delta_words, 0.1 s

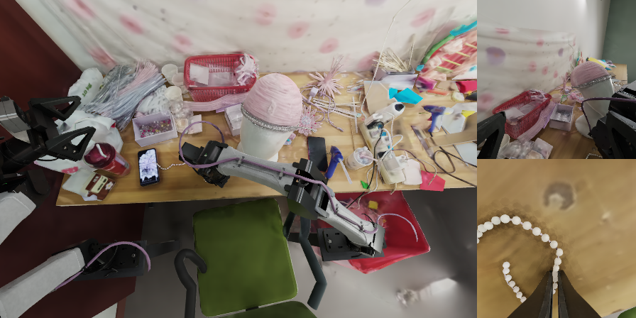R -66 701 192, -3 100 6, 84 6 -54, 4. L -334 362 236, 82 -12 56, 57 -2 -82, 90. Camera 714, 2 93 35, 100 -3 0

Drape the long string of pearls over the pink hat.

R left 13 up 34 near 10 tipaway 5 ccw 5 tipleft 2 close 4 L right 0 tipaway 0
